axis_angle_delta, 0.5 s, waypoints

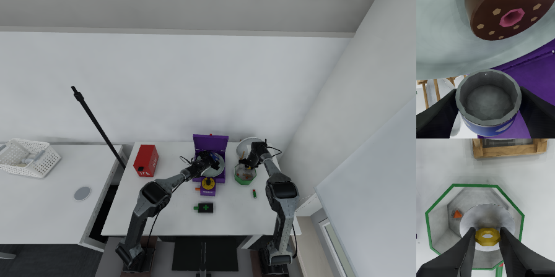R 428 -255 93, 10 0 -99, 2 -100 0, 26. L 492 -48 105, 73 -41 -54, 60 76 24, 66. Camera -96 -5 934, 66 -1 -75, 1 -100 2

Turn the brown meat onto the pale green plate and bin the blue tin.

right rotation: 0.42 0.87 -0.26 0.1; gripper: 1.5
left position: -0.3 -0.3 -0.6; rotation: -0.41 0.85 -0.34 1.1; gripper: 5.5
